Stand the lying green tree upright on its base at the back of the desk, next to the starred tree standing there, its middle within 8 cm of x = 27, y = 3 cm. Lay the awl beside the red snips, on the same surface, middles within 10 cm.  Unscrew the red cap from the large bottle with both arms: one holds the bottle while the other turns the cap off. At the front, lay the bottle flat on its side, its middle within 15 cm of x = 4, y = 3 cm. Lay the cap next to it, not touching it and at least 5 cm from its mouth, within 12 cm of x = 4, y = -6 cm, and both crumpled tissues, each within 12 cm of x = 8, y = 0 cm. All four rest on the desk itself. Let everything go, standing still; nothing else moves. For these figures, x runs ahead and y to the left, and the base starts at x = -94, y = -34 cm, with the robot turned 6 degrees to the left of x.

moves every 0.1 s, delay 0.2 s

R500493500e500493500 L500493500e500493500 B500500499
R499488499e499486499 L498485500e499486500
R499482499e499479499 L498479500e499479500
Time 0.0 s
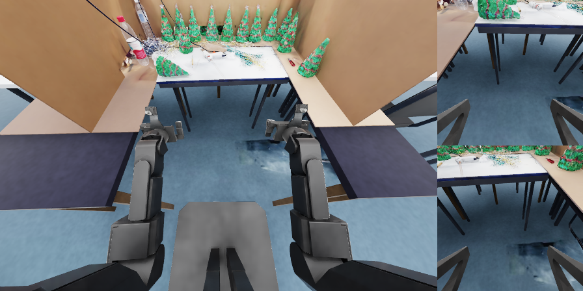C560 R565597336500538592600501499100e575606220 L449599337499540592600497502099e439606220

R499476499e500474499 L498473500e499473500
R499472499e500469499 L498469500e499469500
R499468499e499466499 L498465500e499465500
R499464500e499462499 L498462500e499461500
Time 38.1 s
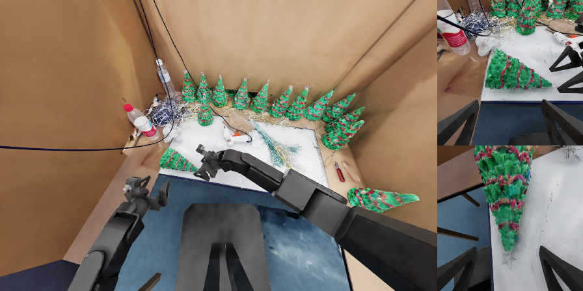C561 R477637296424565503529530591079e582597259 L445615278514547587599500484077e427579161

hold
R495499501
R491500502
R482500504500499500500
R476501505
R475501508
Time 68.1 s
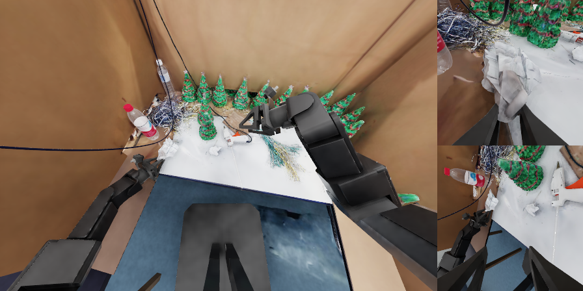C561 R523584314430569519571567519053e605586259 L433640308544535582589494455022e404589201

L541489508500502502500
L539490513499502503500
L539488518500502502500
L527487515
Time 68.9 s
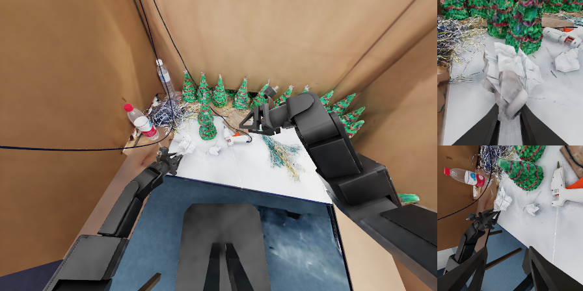C561 R523584314430569519571567519053e605586259 L455636315544541580588498452022e415596205

L510502507
L505506505
L503511504
L505512504
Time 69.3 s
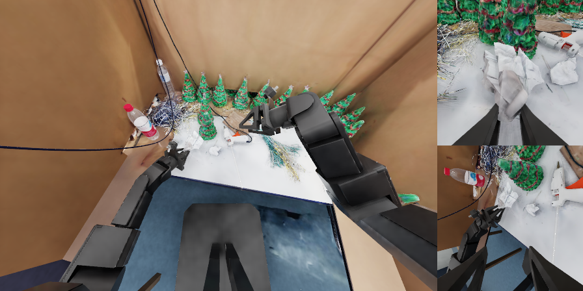C561 R523584314430569519571567519053e605586259 L462636320545542579587500451022e419599210

L505509503498500501500
L503508504
L503505504
L501507502
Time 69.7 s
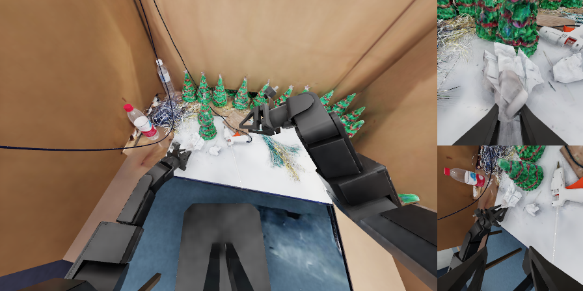C561 R523584314430569519571567519053e605586259 L464639321544543578587499451022e420600212

L501508501
L500507501
L500504501500500500540
L500501501500500500540
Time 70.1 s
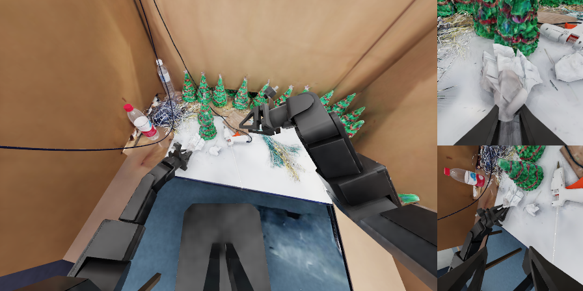C561 R523584314430569519571567519053e605586259 L464642321544544578587499451020e420600212

L500501501500500500540
L500501501500500500523
L500501501499500500511
hold
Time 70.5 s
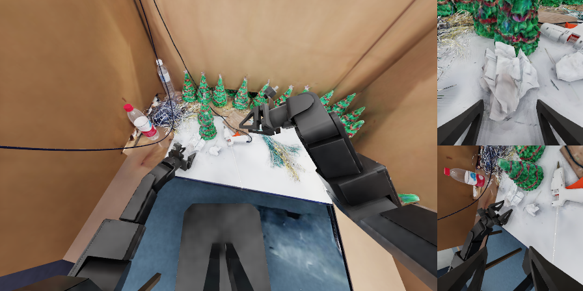C561 R523584314430569519571567519053e605586259 L464642321544543579587499451073e420600213

hold
hold
hold
hold
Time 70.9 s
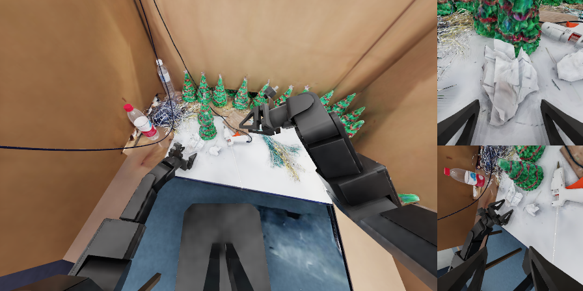C561 R523584314430569519571567519053e605586259 L464642322544544578587499451075e420600213

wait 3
L499496497
L498494495
L493484489501499500500
L489475483
L483463483502492501500
L476453489502487503500
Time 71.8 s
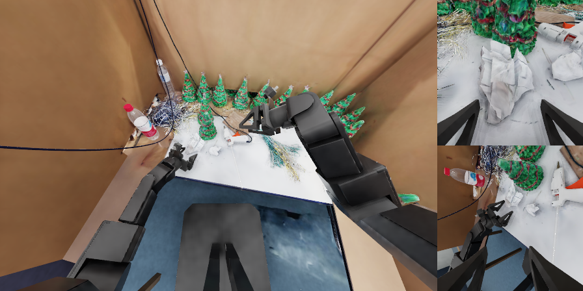C561 R523584314430569519571567519053e605586259 L465639318545544578587497451075e421600209

L480443500504481502507
L487440510506476501507
L490443519506474500510
L486447523506473500506
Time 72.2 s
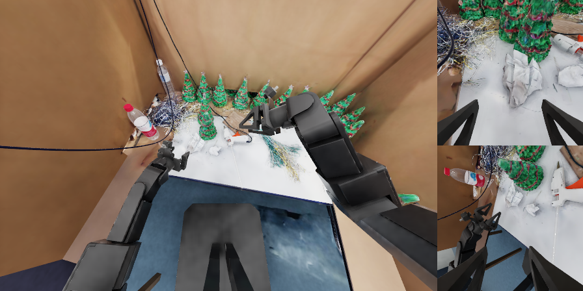C561 R523584314430569519571567519053e605586259 L456624317520547586597503476081e427601203

L475449530506472501509
L472454531506472500506
L461462530506472500508
L456470527505472499505
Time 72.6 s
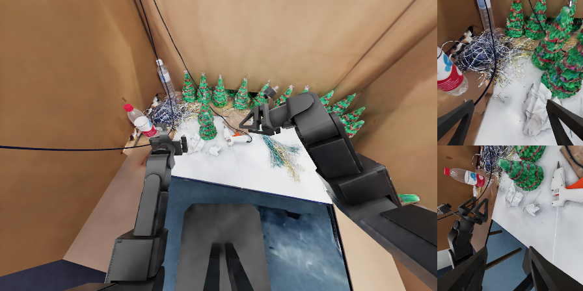C561 R523584314430569519571567519053e605586259 L448607328484543589599505515092e445607211

L446483522503471501505e509500544
L445492520503472499500e501497544
L449499515502476501500
L451502510502477501500
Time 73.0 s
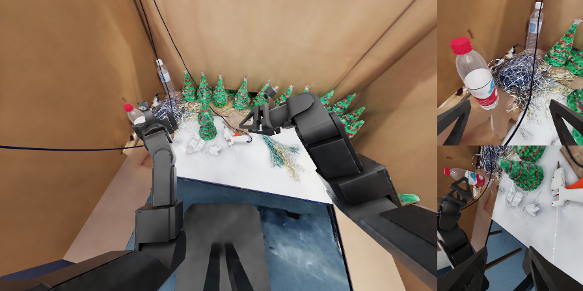C561 R523584314430569519571567519053e605586259 L430597337450537579585501553098e454608228

L466506504501484500500
L481507502500490499500e491497513
L489505498499494499500e487498505
L494500501
